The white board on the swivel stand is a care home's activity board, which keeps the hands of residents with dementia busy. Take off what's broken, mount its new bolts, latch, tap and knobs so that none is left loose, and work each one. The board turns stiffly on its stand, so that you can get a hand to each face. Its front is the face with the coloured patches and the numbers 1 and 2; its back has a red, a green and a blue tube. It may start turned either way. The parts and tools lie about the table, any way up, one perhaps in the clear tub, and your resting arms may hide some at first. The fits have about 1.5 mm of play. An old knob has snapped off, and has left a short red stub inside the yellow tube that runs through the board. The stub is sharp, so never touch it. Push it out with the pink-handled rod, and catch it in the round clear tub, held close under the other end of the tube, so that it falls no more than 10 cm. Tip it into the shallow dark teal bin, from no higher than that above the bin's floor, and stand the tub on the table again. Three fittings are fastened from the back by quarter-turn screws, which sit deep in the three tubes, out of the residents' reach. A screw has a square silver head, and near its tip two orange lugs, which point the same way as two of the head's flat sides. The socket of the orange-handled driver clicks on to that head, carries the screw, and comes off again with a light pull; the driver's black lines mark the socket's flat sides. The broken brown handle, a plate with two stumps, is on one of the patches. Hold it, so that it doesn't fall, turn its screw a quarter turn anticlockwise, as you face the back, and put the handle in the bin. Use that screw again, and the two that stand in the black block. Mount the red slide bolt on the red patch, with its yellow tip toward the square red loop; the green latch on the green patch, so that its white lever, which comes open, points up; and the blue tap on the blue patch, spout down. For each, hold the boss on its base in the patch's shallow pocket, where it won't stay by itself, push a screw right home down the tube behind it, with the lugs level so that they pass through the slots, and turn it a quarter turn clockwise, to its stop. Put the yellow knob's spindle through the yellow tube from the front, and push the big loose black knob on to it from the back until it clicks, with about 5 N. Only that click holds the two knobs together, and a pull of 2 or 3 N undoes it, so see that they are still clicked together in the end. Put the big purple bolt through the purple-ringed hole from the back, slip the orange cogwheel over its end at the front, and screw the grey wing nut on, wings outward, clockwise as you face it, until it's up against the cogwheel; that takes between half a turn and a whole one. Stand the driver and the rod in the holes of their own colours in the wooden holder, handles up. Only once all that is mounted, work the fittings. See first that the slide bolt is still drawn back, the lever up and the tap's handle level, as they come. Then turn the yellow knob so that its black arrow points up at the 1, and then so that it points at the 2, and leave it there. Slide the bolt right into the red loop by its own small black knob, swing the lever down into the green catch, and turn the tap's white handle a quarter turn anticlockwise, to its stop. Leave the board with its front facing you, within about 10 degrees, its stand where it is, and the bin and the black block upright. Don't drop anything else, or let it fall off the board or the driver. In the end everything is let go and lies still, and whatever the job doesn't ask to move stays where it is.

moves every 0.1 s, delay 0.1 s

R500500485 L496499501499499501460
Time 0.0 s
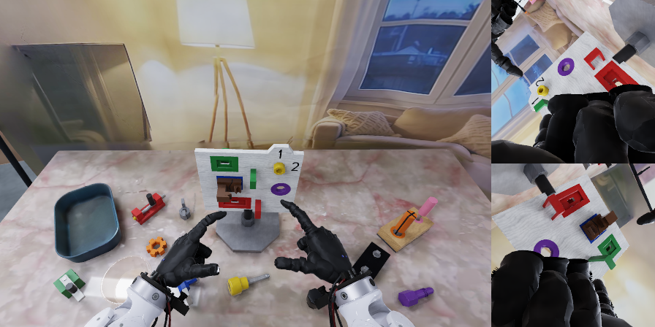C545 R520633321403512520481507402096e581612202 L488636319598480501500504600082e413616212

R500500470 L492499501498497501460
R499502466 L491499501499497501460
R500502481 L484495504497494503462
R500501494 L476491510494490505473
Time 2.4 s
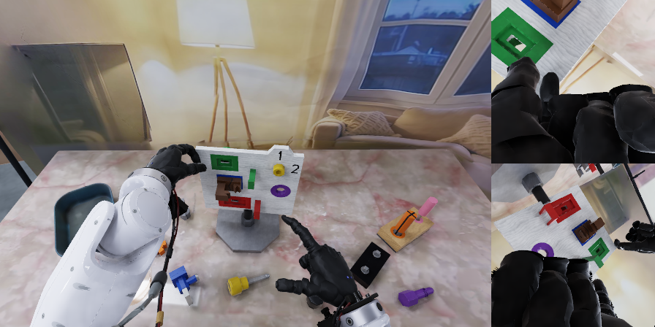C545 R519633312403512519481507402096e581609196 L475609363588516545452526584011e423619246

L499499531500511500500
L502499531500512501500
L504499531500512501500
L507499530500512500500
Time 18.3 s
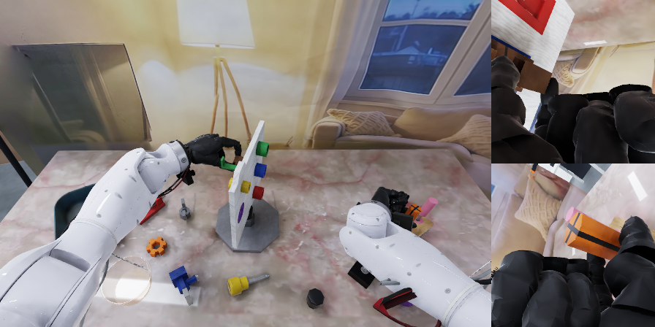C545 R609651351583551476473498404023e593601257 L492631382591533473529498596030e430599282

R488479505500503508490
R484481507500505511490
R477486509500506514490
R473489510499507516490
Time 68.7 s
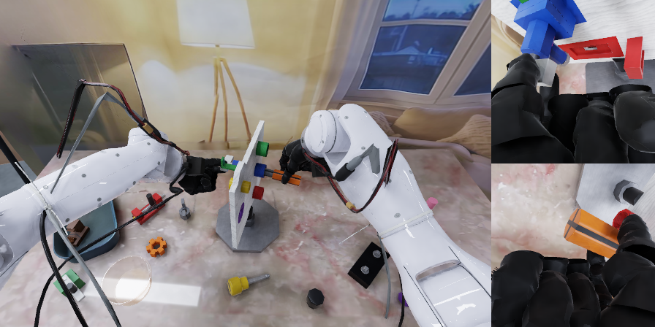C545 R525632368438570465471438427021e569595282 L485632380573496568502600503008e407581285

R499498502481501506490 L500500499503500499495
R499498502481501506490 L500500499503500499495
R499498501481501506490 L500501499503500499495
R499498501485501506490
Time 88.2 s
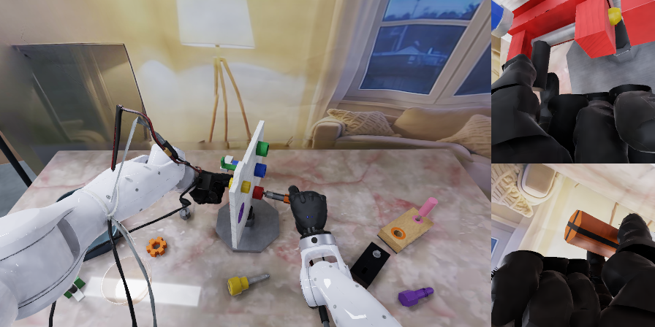C545 R534652364468567567475563426021e574619240 L490652383582502557496600503013e426586290

R492502501
R492501501
R495501500
R497501500
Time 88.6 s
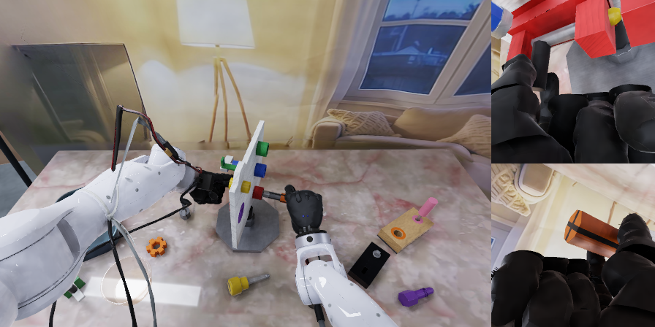C545 R532652365468567567475563426021e573619240 L490652383582502557496600503013e426586290

R498502499
R498501499
R498501499
R498501499
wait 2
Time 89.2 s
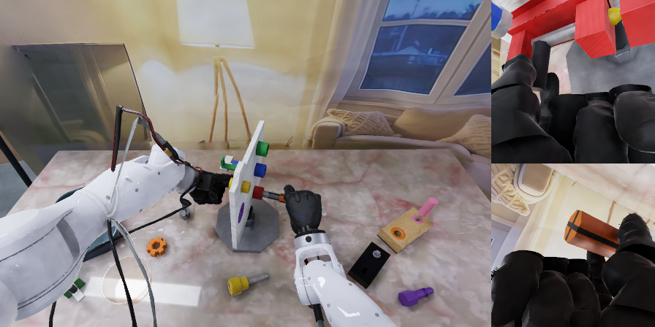C545 R531652364468567567475563426021e573619241 L490652383582502557496600503013e426586290

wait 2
R499501500
R498501500
R497500501
R496499502
R494499502
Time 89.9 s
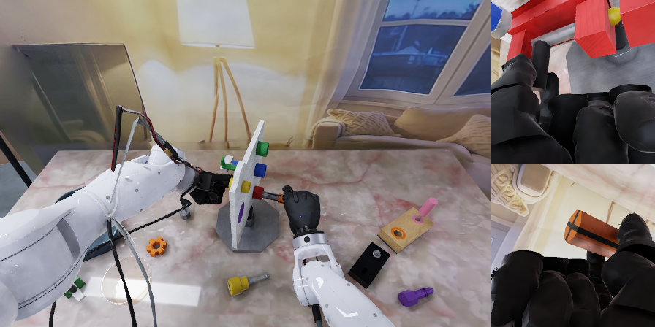C545 R530652365468567567475563426021e572620241 L490652383582502557496600503013e426586290

R493500502
R492501502
R493501502
R493500502500501500490
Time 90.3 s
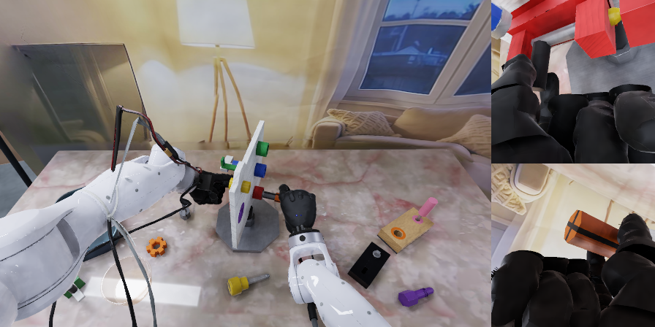C545 R527652365468567568475563426021e570620242 L490652383582502557496600503013e426586290

R492500502
R492501502
R494501502
R497500501
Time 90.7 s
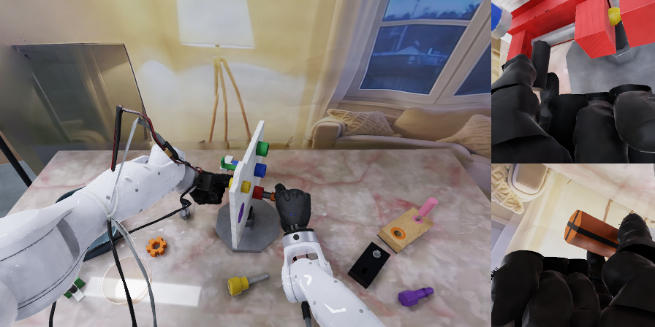C545 R525652366469567568474563427021e568620243 L490652383582502557496600503013e426586290

R497500501
R498501501
hold
hold
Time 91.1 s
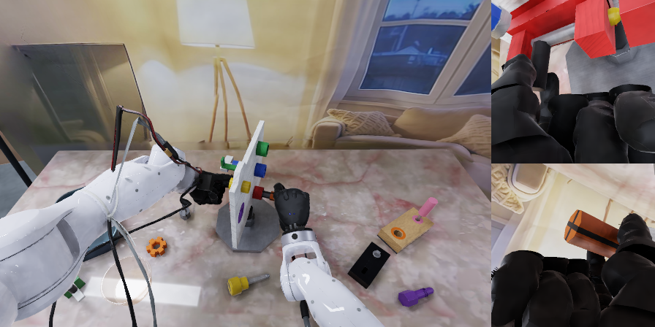C545 R525652367469567568474563427021e568620243 L490652383582502557496600502013e426586290

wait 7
R499500499496500502490
R499500499492500503490
R499499499487499504490
R499499499484499505490
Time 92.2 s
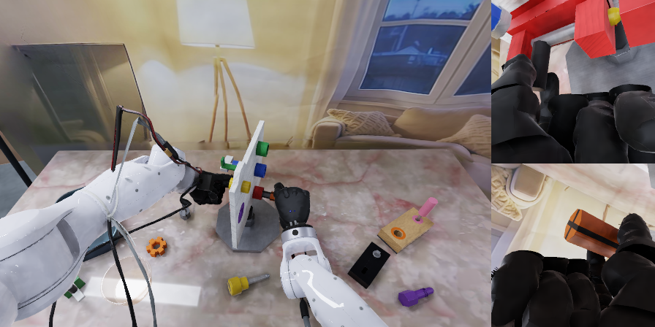C545 R525653367467573560472553420020e569620244 L490652383582502557496600502013e426586290

R499498500483499505490
R499498500483500505490
R499498500483500505490
R499498500483500506490
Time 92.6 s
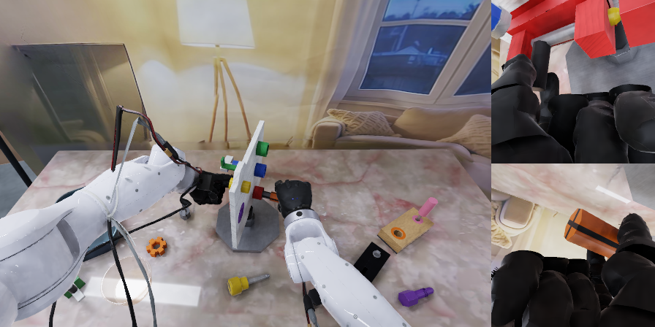C545 R525653367461583541468530410020e573618246 L490652383582502557496600502013e426586290

R499498500483499506490
R499498500482499505490
R499498500482500505490
R499498501483500506490
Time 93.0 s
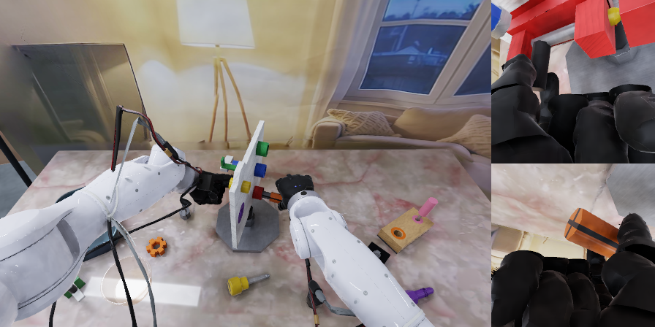C545 R525653366454587516467500405020e573615253 L490652383582502557496600502013e426586290

R499498501483500506490
R499498501482500506490
R499498501482500506490
R499498501482500506490
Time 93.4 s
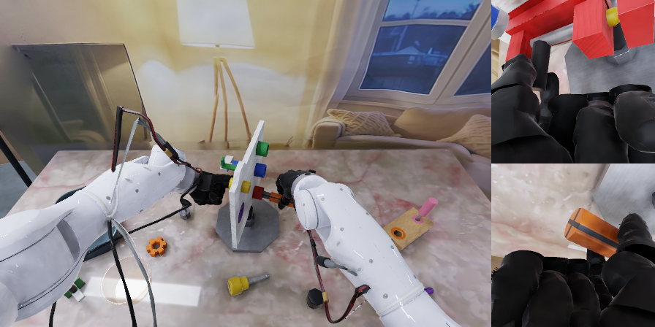C545 R525653366447585494469474409020e571612261 L490653383582502557496600502013e426586290

R499498501482501505490
R499499500482501505490
R499499501482500506490 L499499502
R499499501482501506490 L499499502e499495503
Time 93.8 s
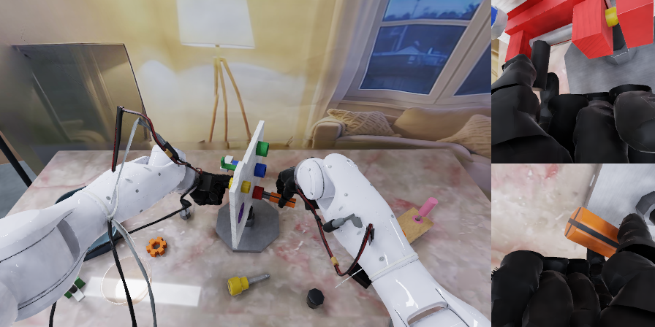C545 R525653366442577473471450419020e567606271 L490653383582502557497600502013e426586290

R499498501482501506490 L499499502
R499498501482501506490 L499499502
R499498501482501506490
R499498501482501506490
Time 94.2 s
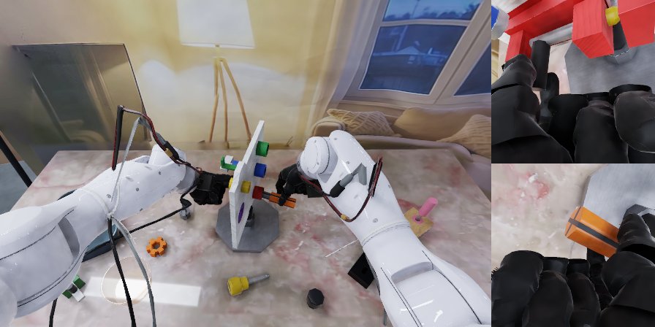C545 R525653366437563455476429434020e562597282 L490653383583502556496600502013e427585290

R499499501485502505490
R498499501488502504490
R498499500494501503490
R498498500498501502490
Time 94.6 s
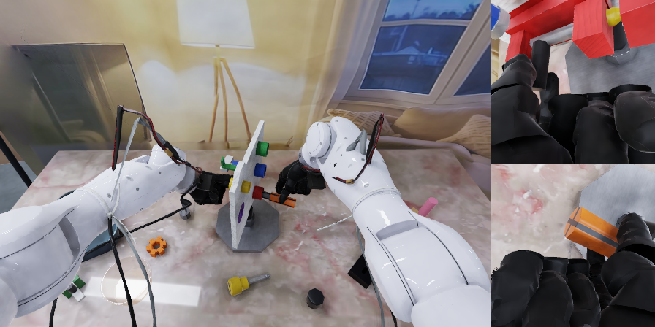C545 R525653366435555448478421443020e557590288 L490652383582502557496600502013e427585290

R498499500
hold
R498499500
R498499500
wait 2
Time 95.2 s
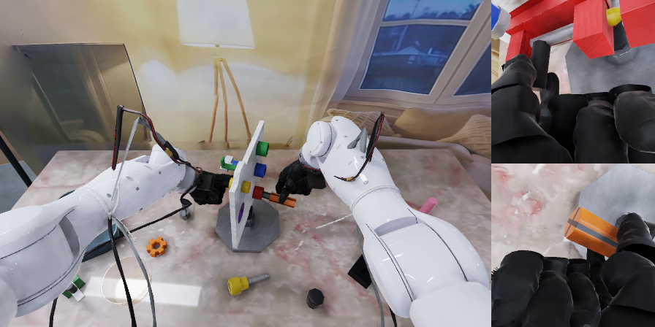C545 R525654366434555448478420444020e557589288 L490652383582502557496600502013e427585291

hold
R500499500 L500500501500500500523
R501499499501501500490 L500500501500500500523
R506499498502501500490 L500500500500500500516
R510499497503500500490 L501505496
R519499495503500499490 L498505497
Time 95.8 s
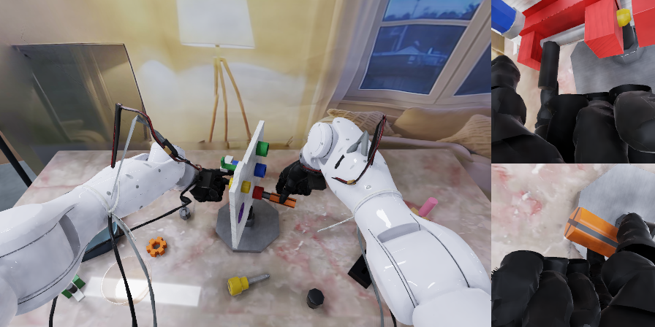C545 R526653365434556450478422441020e560592286 L490651384582501557497600503029e427585291

R526500494502500497490 L495504499
R529500493502499494490 L487503502
R529499492503497492490 L480502504
R528499492503494488490 L469501504502501503500
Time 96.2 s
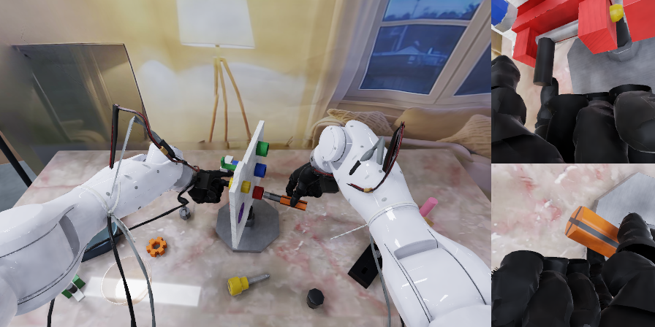C545 R536653362441563450474426438020e566596282 L485652384583501556497600503029e424584290

R526499491503493485490 L463501502504503504500
R522498492504493485490 L461502495506506506500
R521498492504493485490 L463502490507507508500
R516499494503495489490 L474501490505506506500
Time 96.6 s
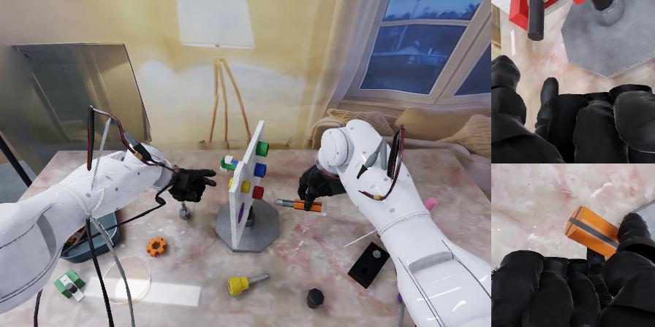C545 R543652359458574448468434432020e570598279 L472652383586503551490599511030e417582289

R515499495503495489490 L477501487506507506500
R519499493503494487490 L474501484509509508500
R515499494502495489490e514497496 L475502486507507507500
R516499494503495489490e515496496 L475501485507507507500
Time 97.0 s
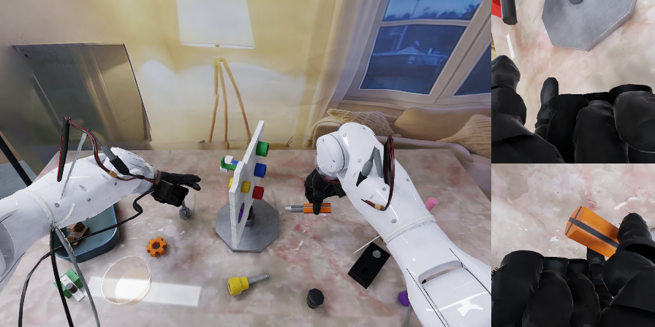C545 R548652356475581448464442427020e575598277 L461652378591507542482595524030e405579284

R519497495504494486490 L473500483509510508500
R516498495503495489490 L474502486507507507500
R515499494502495489490 L475502485506507507500
R519498493503494486490 L473501483508509508500
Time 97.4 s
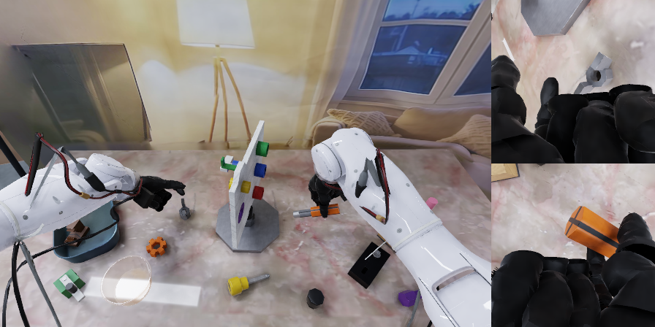C545 R553651354490586449461450423020e578598275 L452652373594511533477591535030e398577279

R515498494503495489490 L474501486506507507500
R515499494503495489490 L475502485507507507500e483498484
R519498493503494487490 L473501483509510508500e482497481
R516499494502495489490e514494496 L475502485506507506500
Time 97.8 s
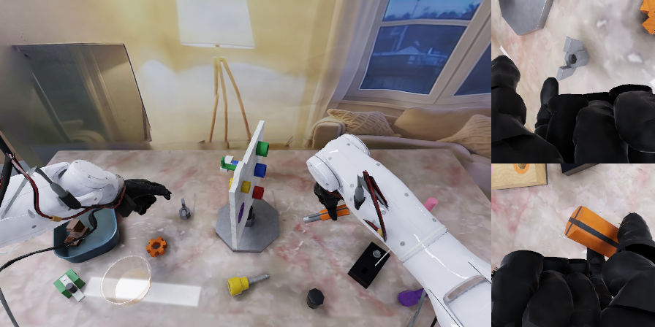C545 R559650352508588453461460417020e582598273 L441652368595519523472582549030e391575274

R515499494502495489490e514493497 L476503485506507506500
R519497494504494486490 L473503482508509508500
R515497495503495489490 L474503485506506507500
R515499493502495489490 L474502485506507507500
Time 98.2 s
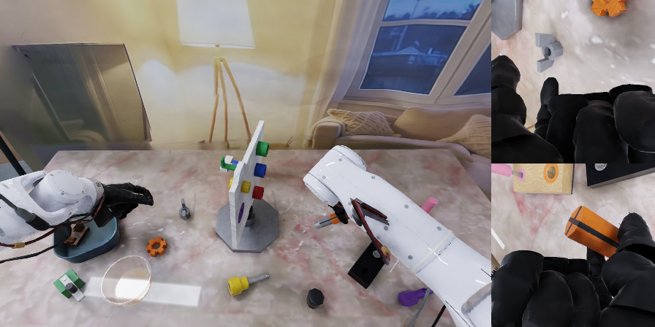C545 R564650349525587457462468413020e587596271 L430653362595526516470574560030e385572268

R518498494503494487490 L473501483509509508500
R515499494503495489490 L474502486507506506500
R515499493503495489490 L475503485506507506500
R518498492503494487490 L472503482508509508500
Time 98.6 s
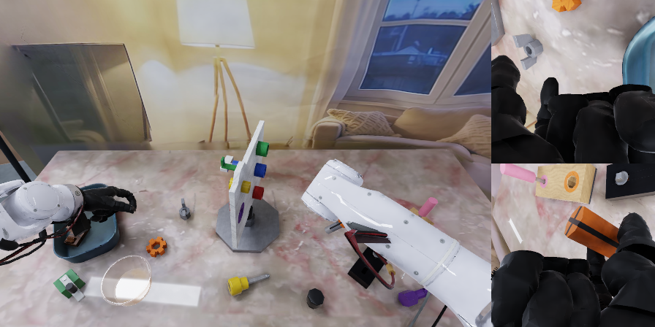C545 R569649347542583463465478409020e590596268 L421652357594533508471564572030e381569262

R516499493502495490490 L473503485506506507500
R515499493502495489490 L474504484506507507500
R518497494503494487490 L472503483508509508500
R515499493502495489490 L474504484506506507500
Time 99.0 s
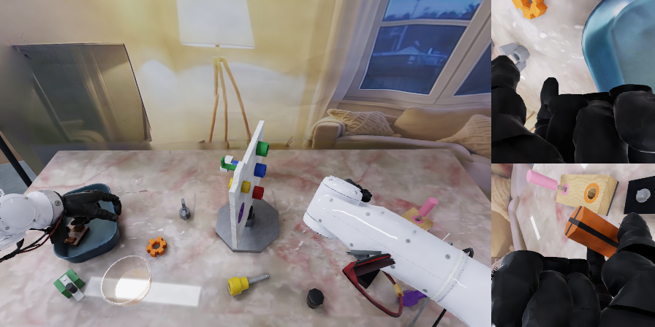C545 R575648345557576470469486406020e593595265 L410653351590543502474551582030e378567257

R516499493503495489490 L474504484506506507500
R517498493503494487490 L472503482508509508500
R515500493502495490490 L474503484506506507500
R515499493502494489490 L473504484506506507500
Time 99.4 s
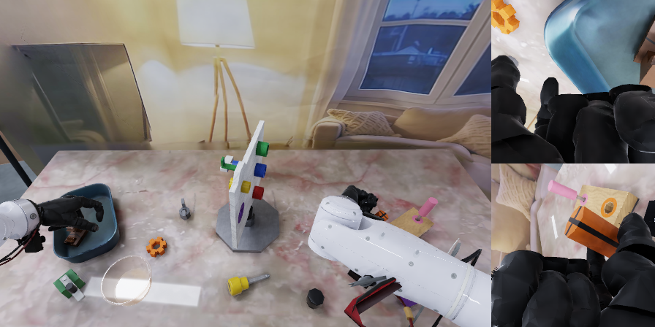C545 R581647342571567478476495403020e597594262 L399653345585552498479539590030e375565251

R518497493503493487490 L471503483508509508500
R515500492502495489490 L472504485506506507500
R513500493502496491490 L471504484506506507500
R513498495503496491490 L470503482508509508500
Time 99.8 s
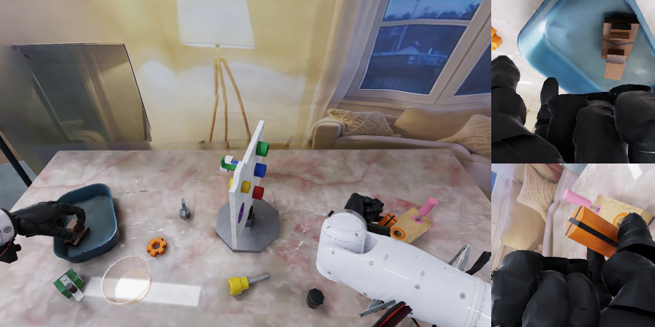C545 R585647340581557485482500402020e599593259 L390653341580560495486528595030e374564248

R512499495502497492490 L472504484506506507500
R509500496501497494490 L474504484507506508500
R508499497501497495490 L473504482509510510500
R506498498501499497490 L477506479508511511500
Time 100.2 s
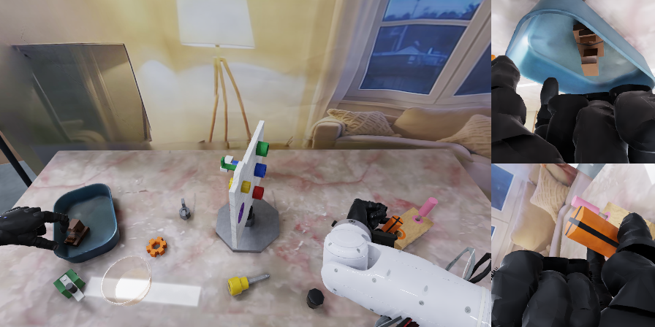C545 R589647338586550490487503401020e601593257 L378654334570571493497512599030e373563245

R503499500e500504494 L486506481507512512500
R502498501e499505494 L499506483506513512500
R502499500 L506506485506513512500
R502499500 L511506485506513512500
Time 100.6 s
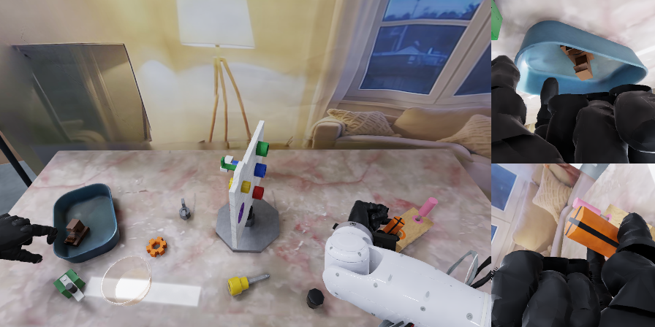C545 R589647338586549490487503401020e601594256 L377655328556582490512504599030e372562242

R502498501 L512506485505513512500
R502498501 L512505486505513512500
R502499501 L512504487506513511500
L512504487506514511500
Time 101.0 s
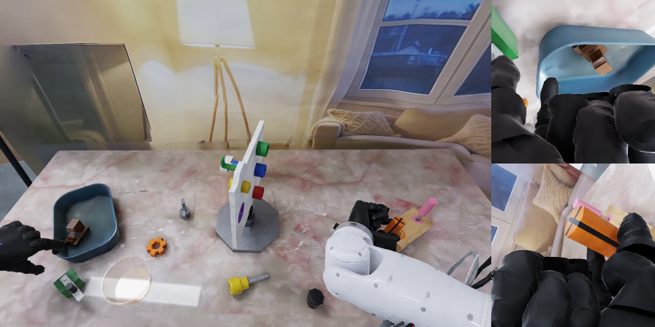C545 R589647338587549490487504401020e601594256 L381657323538592488531500595030e371560239

L512505486506514512500
L508503491504508507500
Re499505495 L507503492503506505500
Re498506494 L506504491503508508500
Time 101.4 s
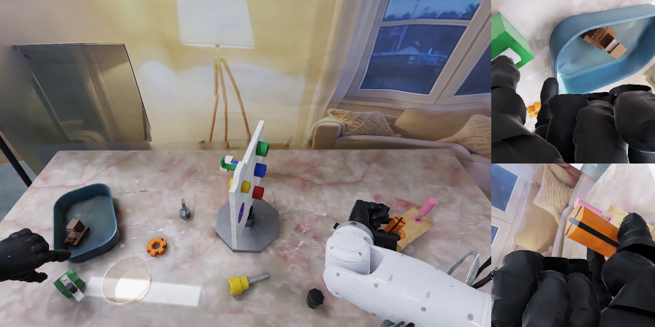C545 R590646338587549491487505401020e601594256 L384659320524597491544498590030e371558236

R499502498 L508504489503508507500
L505503493501505504500
L504503494501504504500
L504503494502505505500
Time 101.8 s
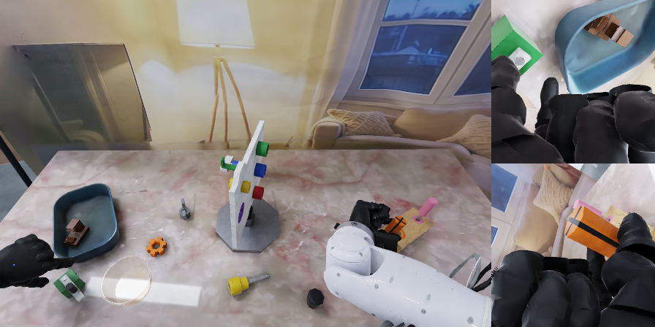C545 R589647338587549490487504401020e601595255 L386659317515599492552499585030e370557234

L505503493502506505500
L503503493501504504500
L503503494501503503500
L503503494501503503500
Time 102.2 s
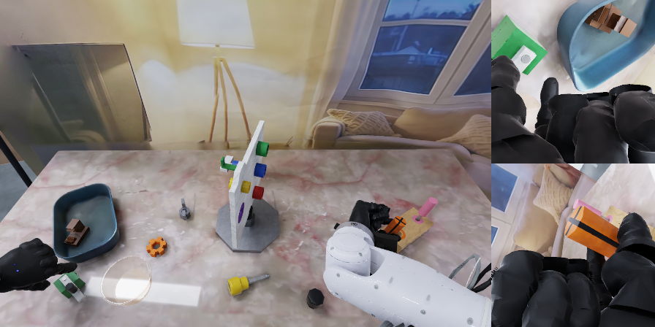C545 R589647338587549490487504401020e601596254 L388660315508600495558499581030e370557233

Re498504496 L502503496
Re498504496 L500502497
L499502498
L500502498
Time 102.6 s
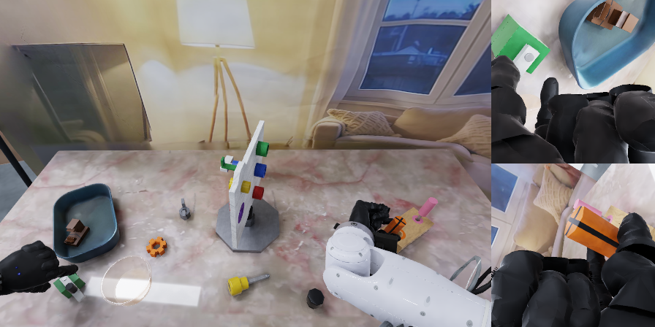C545 R589647338587549490487504401020e600596254 L388660315508600495559500581030e370556233

L500502498
hold
hold
hold
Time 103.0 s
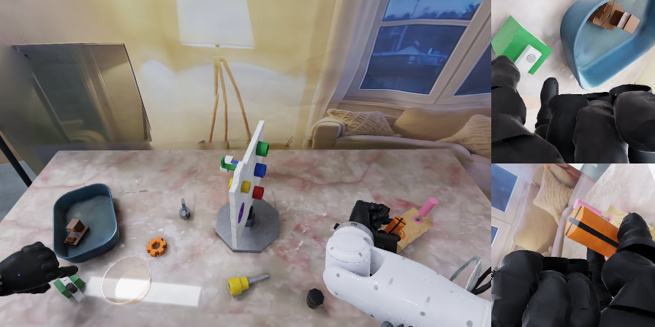C545 R589647338587549490487504401020e600597254 L388661314507600495559500581030e370556233

hold
R500501500
R500502499499500499490
R500505498499500497490
R501507497498499497490
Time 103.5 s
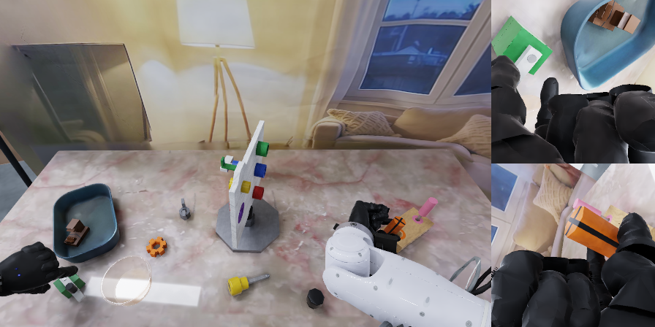C545 R589647338587548490487504401020e600597254 L388661314507600495559500581030e370556233

R501508496498499498490
R501507497498500498490
R501508497499500497490e495508496
R500508497499500497490e495508495
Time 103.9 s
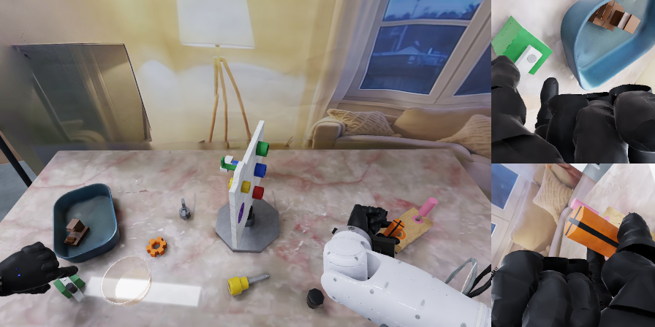C545 R589649337589544491488503401020e599598253 L388661314507600495559500581030e370556233

R501510497
R502508499
R501505499
R500506499
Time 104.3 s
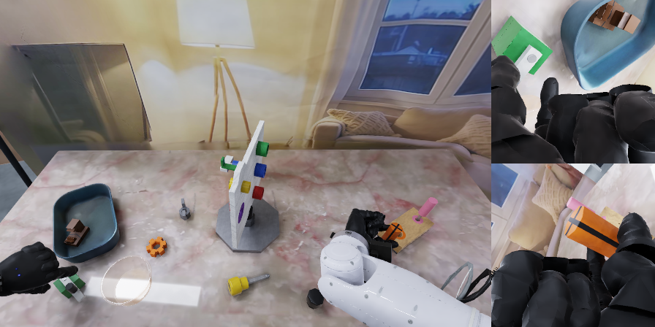C545 R590652336589543490488502401020e597600253 L388661314507600495559500581030e370556233

R500508500
R500507499
R500506499e497506495
R500506499e496506495
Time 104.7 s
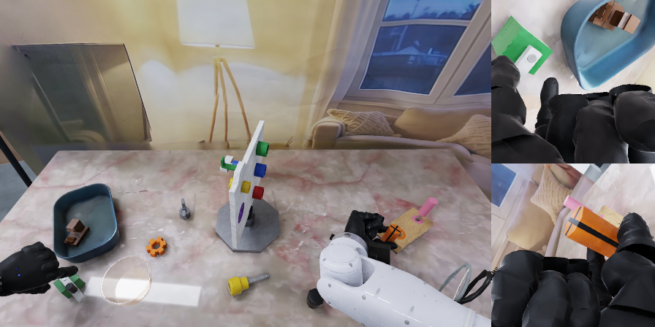C545 R590654337590543490488502401020e597601252 L388661314507600495559500581030e370556233

R500507499
R500505499
R500502500
hold
